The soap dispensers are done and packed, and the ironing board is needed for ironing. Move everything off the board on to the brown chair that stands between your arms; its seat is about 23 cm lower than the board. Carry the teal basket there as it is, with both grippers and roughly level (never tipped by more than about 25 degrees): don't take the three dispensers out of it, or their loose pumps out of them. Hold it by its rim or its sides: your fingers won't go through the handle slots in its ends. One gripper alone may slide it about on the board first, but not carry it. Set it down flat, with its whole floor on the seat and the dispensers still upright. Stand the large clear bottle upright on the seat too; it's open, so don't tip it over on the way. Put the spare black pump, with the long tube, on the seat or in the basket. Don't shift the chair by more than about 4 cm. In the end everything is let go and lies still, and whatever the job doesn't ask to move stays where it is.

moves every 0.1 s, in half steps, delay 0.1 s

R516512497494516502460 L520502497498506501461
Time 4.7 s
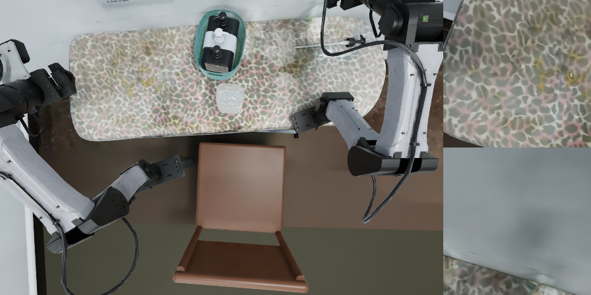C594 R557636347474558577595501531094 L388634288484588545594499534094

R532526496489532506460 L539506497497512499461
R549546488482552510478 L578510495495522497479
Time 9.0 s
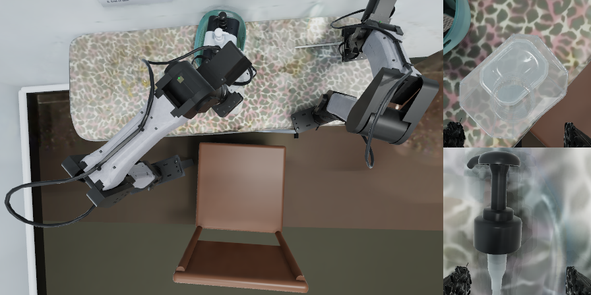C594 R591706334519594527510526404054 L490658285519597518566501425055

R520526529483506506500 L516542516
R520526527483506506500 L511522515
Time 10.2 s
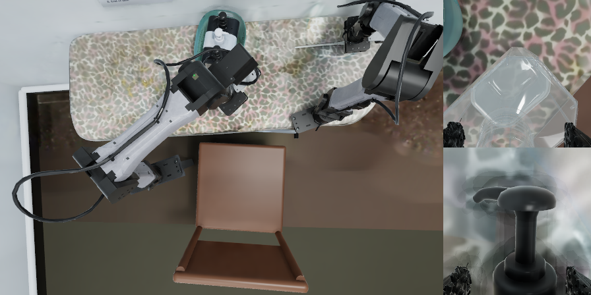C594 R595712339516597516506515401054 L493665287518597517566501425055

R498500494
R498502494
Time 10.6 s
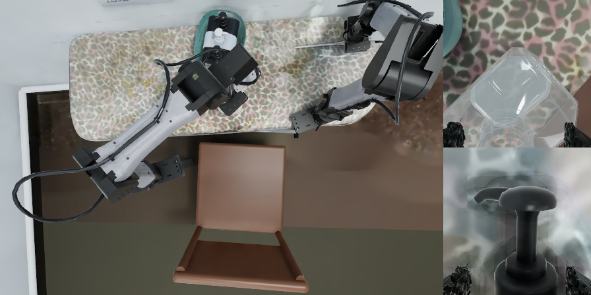C594 R594712339516598516506515401054 L493665287518597517566501425055

hold
hold
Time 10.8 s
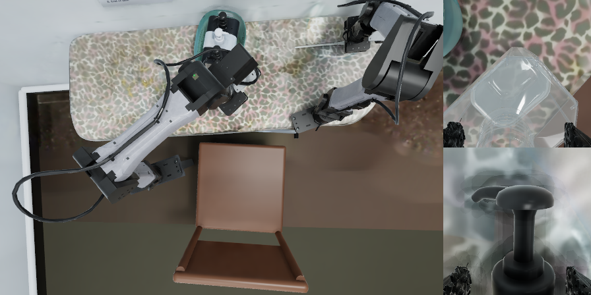C594 R594712339516598515506514401054 L493665287518597517566501425055

hold
hold
R500500500500500500460 L499498498500500500460
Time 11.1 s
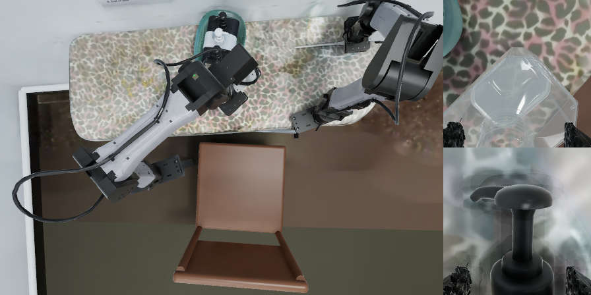C594 R594712339516598515506514401054 L493665287518597517566501425055

R500500500500500500460 L499498498500500500460
R500500500500500500466 L499500498500500500464
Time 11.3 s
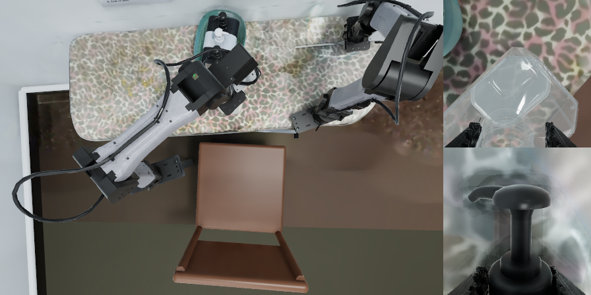C594 R594712339515598515506514401033 L493665287518597517566501425030

R500500500500500500470 L499498498499500498476
R500500500500500500470 L499498498499500498476
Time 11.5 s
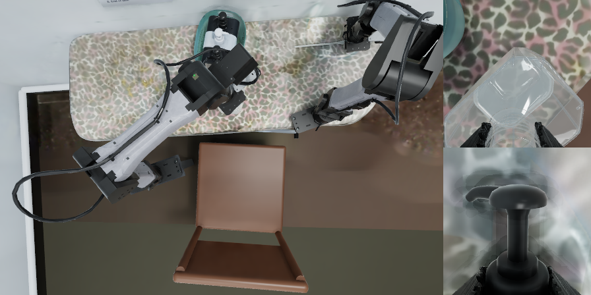C594 R594712339515598515506514401031 L493665287517597517566501425025

R500500500500500500470 L499500498499500498476
R496480489494498502490 L499478496
R490462476491496503490 L500456494498502501490
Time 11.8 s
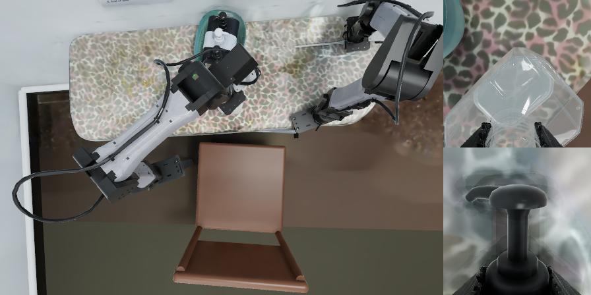C594 R594712339515598514506514401031 L493665287518597517566501425024

R460436463491482503490 L501434466501512496490
R429418452494466502490 L505414439507524489490
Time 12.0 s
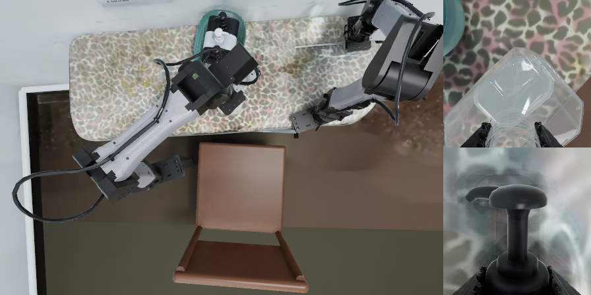C594 R594710337514598511506511401031 L492664286516597516566501425024

R393422439497448499490 L503424402509536484490
R367438429496434499490 L497428372513544481490
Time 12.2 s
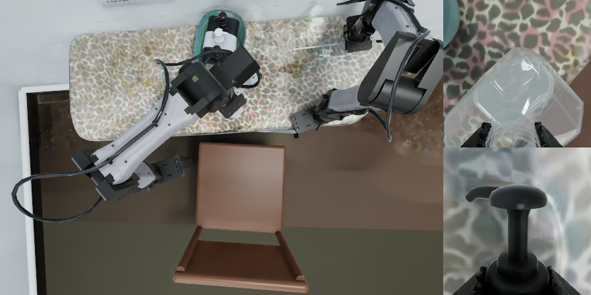C594 R589703335514598513513512402031 L493661282517597516563502422024

R358460415491430499490 L483448354509550482490
R361476399486432496490 L480470351506550485490
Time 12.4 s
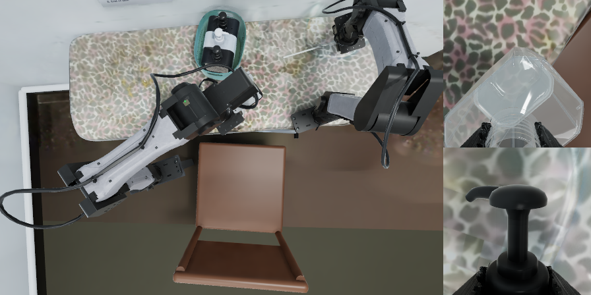C594 R577696333511598519532515406031 L492657271522596516554502416024

R370482394487434494490 L481494355502552487490
R379482395491436492490 L485508360502552487490
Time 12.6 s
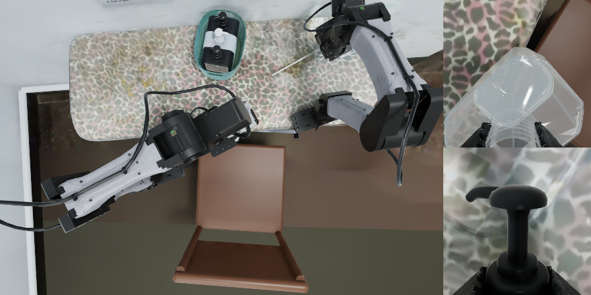C594 R563693327506598520552514416031 L490657258525596513542501409024

R392486393495436491490 L491520366503552484490
R401488394499438490490 L501526371503552478490
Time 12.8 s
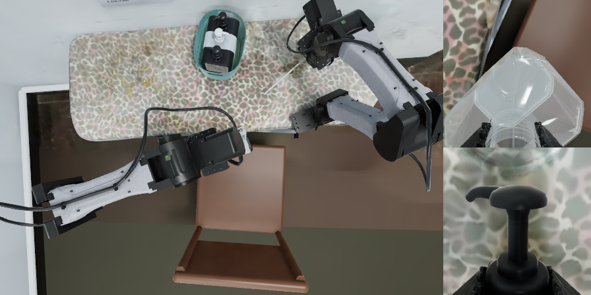C594 R551691319502598519569512429031 L486661246524597508529501404024

R413490392502438493490 L510538379502550474490
R420490392505438496490 L515546386499548473490
